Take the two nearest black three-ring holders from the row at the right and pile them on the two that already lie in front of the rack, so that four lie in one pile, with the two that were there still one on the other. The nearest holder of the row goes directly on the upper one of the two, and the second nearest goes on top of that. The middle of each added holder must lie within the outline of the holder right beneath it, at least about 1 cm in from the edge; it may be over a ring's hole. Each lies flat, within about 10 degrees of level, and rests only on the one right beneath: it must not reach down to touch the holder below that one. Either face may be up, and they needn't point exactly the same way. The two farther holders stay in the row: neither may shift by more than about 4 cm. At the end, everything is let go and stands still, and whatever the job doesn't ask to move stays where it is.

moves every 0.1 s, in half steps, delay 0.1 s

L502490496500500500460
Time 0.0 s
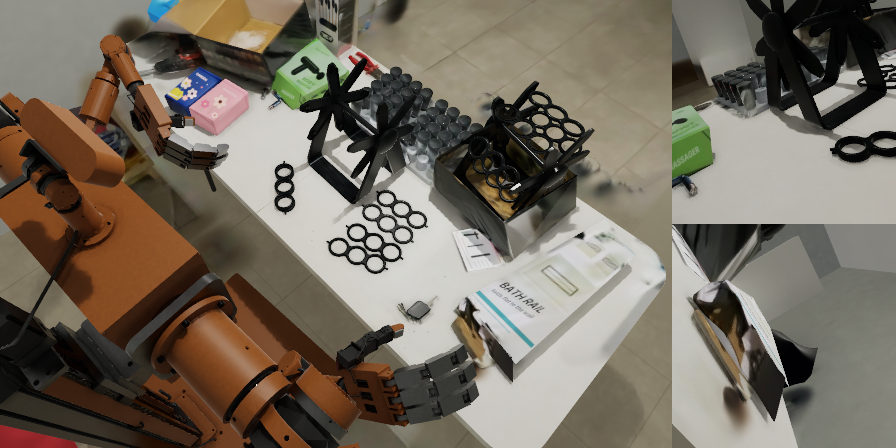C558 R542752325559539570423501564114e481748257 L397746484561536570579469447121e324731452

R498498504 L508476491499500499460
R498498504 L509472489500500497488e475488509
L508474491500500497483e461484511
L506474492
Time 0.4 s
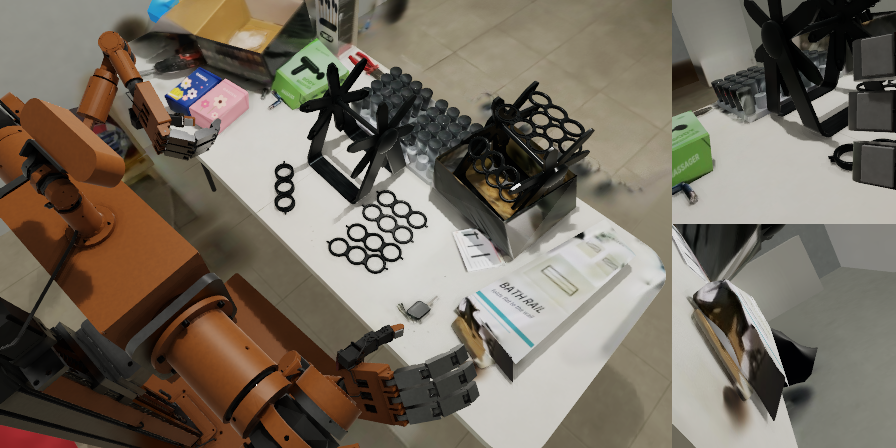C558 R542752325560539570424501564114e481748257 L398742483561536571579469447065e322730453

L508474491
L509472489e477484510
L509472489e468480512
L506472489
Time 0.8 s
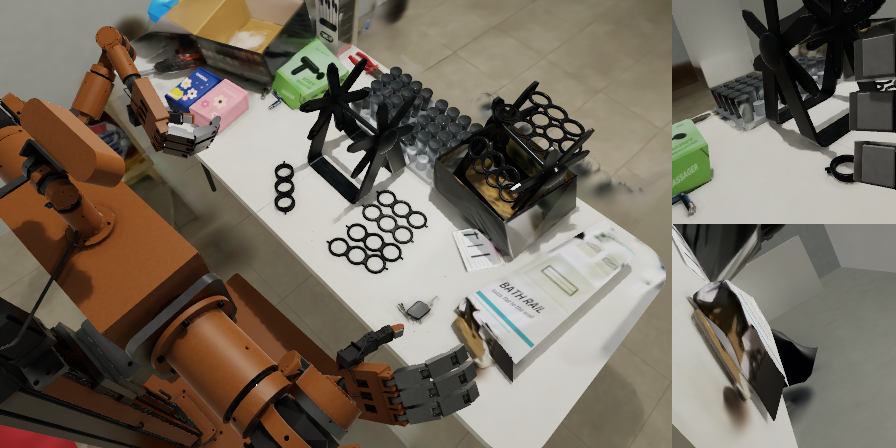C558 R542752325559539570423501564114e481748257 L400736481561536571579469447065e318727454

L506476492
L507476493
L508472491e487486509
L509472489e484484512
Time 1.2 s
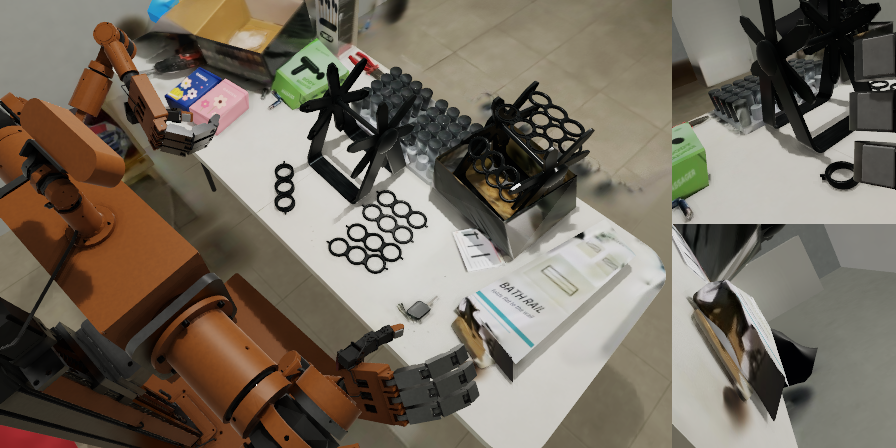C558 R542752325559539570423501564114e481748257 L400732478561537570579469448065e316726456

L508472491
L508472491
L508474491
L504484496
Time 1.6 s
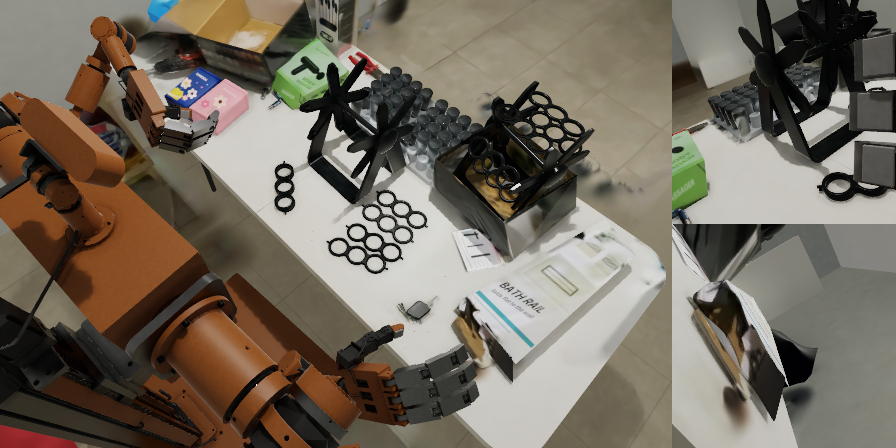C558 R542752325559539570423501564114e481748257 L401727476561537570580470448065e315724458

L503494500
hold
L503498500
L503498500
L503496500
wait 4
L504500499e501500499
L511498498497498497500e504502499
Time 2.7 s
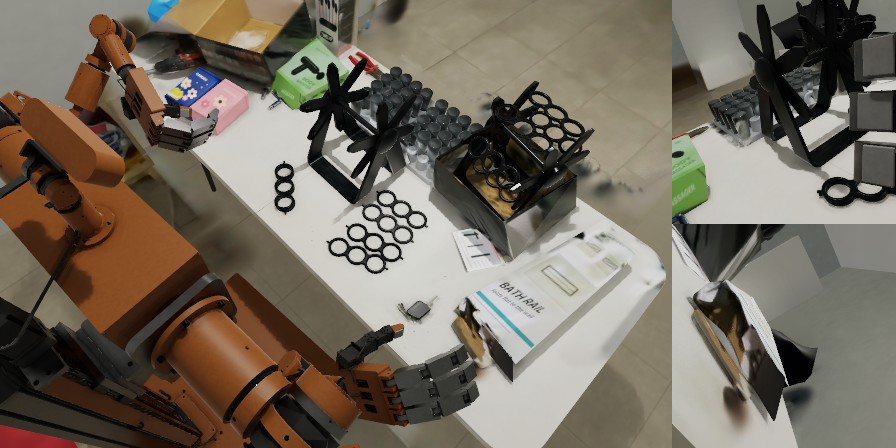C558 R542752325559539570423501564114e481748257 L402725476561536570579469447065e315723458

L520496495493498495500e506504497
L533496492490496495500e511506498
L544494490488494492500e516508497
L555490486485494492500e519508494
